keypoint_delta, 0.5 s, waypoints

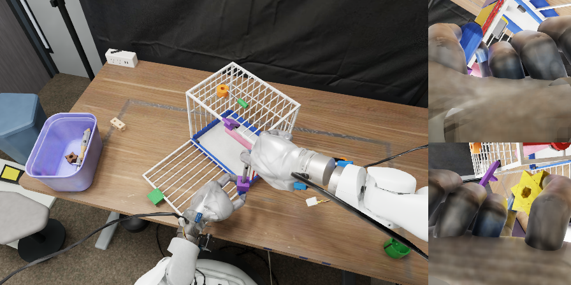R 117 591 391, 6 73 68, 83 34 -44, 35, tips -48 -148 219, -52 -205 221, -19 -163 137, 1 -168 131, 22 -172 125. L 77 748 383, 86 42 29, -32 1 95, 21, tips -40 146 213, -42 191 217, -11 152 137, 10 155 132, 31 158 127. Camera 880, 0 80 60, 100 0 0

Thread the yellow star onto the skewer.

R478498482513481511485455547i500500500 L500500500506500482494500518t500500500i500500500
